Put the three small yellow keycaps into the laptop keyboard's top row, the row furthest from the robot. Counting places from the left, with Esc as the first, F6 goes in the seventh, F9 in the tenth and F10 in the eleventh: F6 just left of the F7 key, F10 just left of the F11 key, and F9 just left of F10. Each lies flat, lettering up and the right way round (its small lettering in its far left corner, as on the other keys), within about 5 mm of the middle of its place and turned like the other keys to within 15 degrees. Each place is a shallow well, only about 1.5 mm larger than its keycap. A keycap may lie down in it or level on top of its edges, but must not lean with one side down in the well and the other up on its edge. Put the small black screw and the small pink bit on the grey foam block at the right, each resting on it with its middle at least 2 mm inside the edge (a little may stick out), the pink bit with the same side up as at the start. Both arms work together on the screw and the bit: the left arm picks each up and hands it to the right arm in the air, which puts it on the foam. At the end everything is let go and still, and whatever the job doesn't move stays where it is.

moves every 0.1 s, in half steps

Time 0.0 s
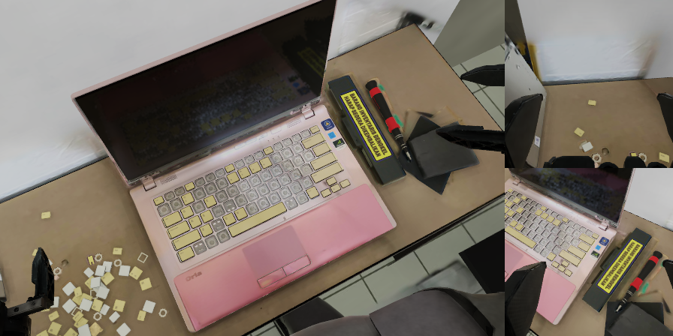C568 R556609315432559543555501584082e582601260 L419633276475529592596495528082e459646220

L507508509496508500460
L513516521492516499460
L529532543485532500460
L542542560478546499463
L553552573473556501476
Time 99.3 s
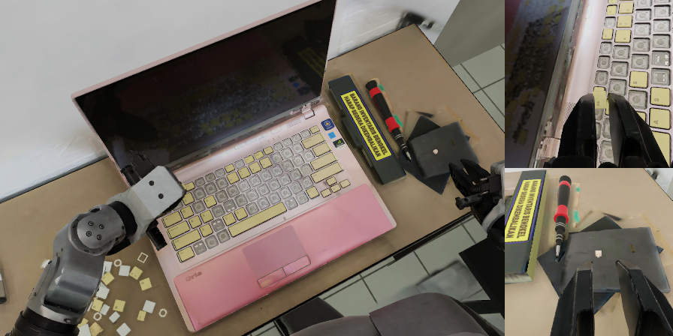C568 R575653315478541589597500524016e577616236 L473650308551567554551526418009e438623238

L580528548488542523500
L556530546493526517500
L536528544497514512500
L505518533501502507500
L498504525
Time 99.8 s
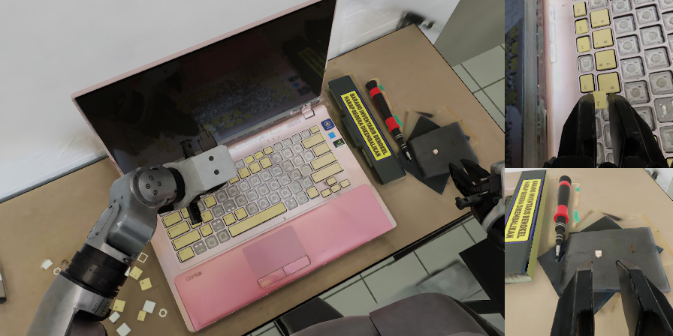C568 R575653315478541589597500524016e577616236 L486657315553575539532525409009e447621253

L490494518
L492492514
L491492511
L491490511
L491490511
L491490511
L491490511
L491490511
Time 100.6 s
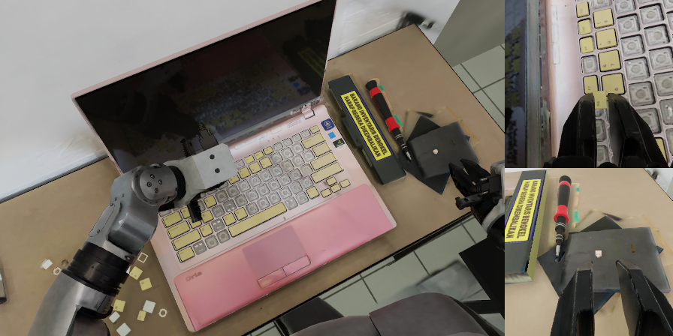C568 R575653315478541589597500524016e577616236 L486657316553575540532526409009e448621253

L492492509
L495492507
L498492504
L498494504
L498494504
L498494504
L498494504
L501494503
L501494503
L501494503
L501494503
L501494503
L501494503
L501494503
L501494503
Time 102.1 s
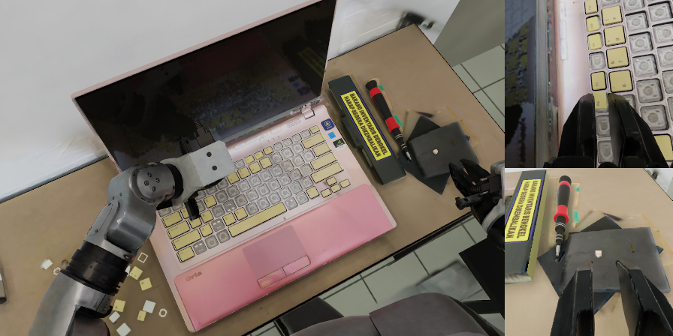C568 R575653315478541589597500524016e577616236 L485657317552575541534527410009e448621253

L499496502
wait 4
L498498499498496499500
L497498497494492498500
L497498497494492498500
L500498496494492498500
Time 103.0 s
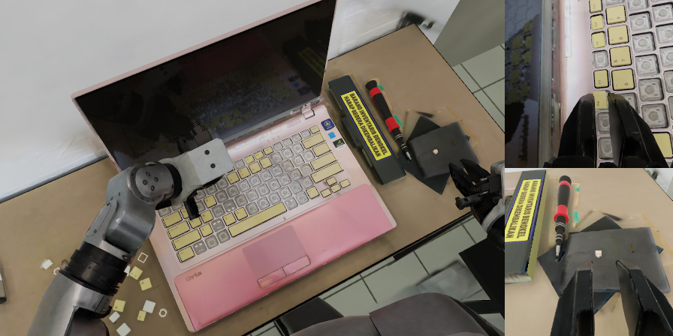C568 R575653315478541589597500524016e577616236 L484656317551575542537525411009e448621253

hold
hold
hold
hold
hold
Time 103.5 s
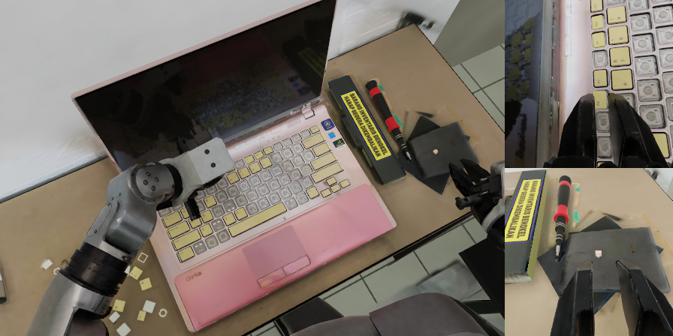C568 R575653315478541589597500524016e577616236 L484656317551575542538524411009e448621253

L503502499
hold
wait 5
L502502501500502500508
L502502501500502500508
L500502500500500500506
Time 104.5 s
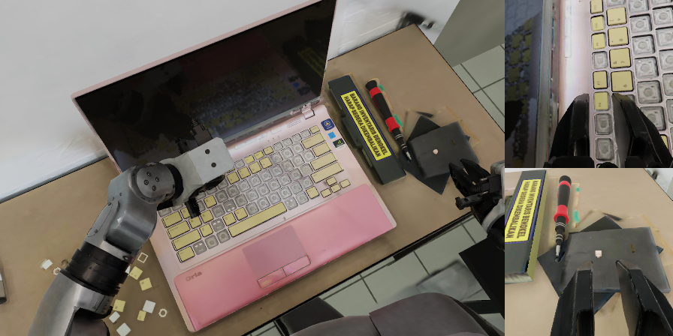C568 R575653315478541589597500524016e577616236 L485656317551575542539524411015e448621253

hold
hold
hold
L497488497501502498500
L495476496
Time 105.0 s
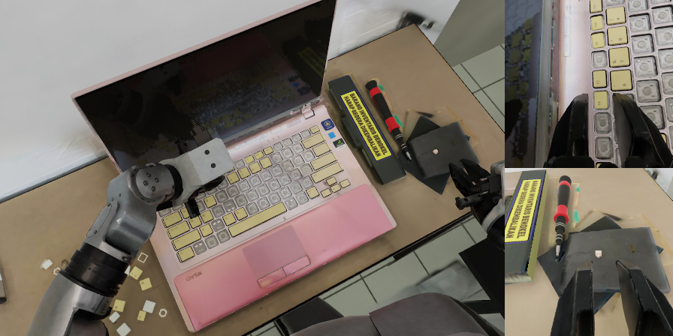C568 R575653315478541589597500524016e577616236 L484655316551575542538524411016e447621252

L487468484502502486500
L478464475504502476500
L473472471504502471500
L483476473506506472500
L490486483506504481500
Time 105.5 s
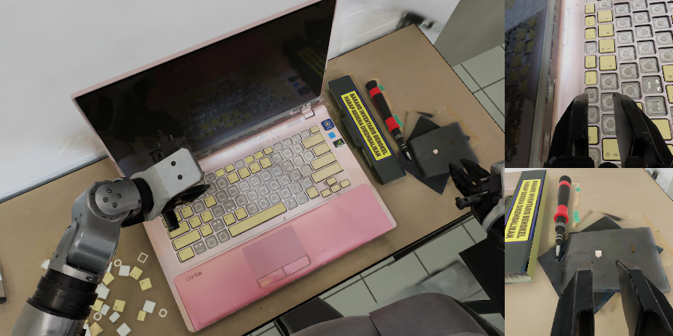C568 R575653315478541589597500524016e577616236 L479652311562566543542518411016e442622246

L493490491506502487500
L502490496503502493500
L500494500
L500496500
hold
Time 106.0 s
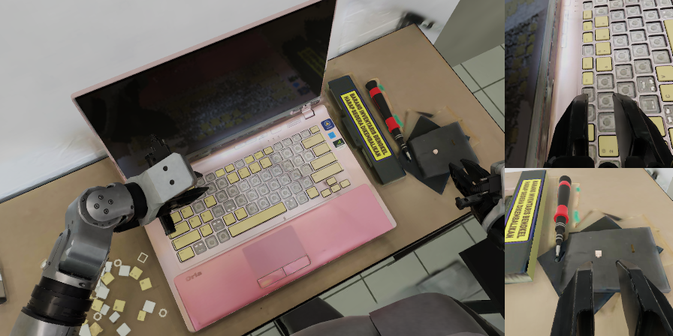C568 R575653315478541589597500524016e577616236 L479651310565562543541518411016e441623244

hold
hold
hold
hold
hold
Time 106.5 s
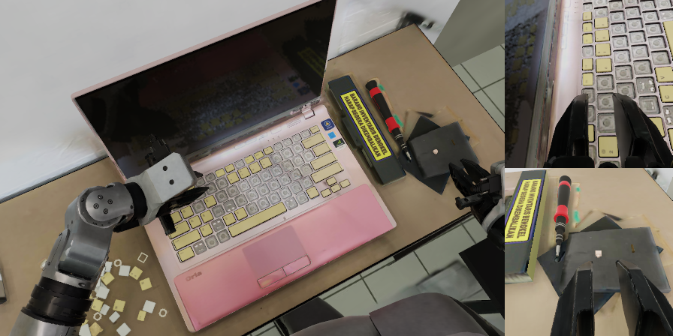C568 R575653315478541589597500524016e577616236 L479650310566562543541518411016e441623244

hold
hold
hold
hold
hold
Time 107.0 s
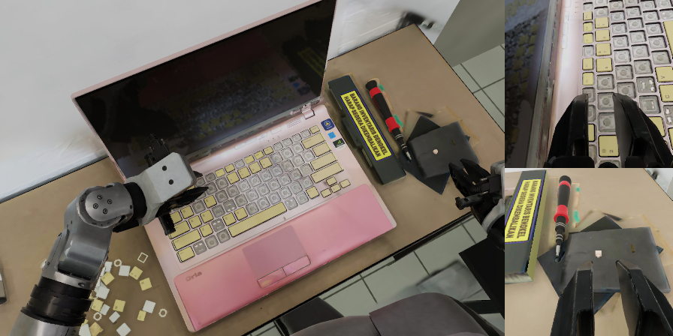C568 R575653315478541589597500524016e577616236 L479650310566562543542518411016e441623244

done
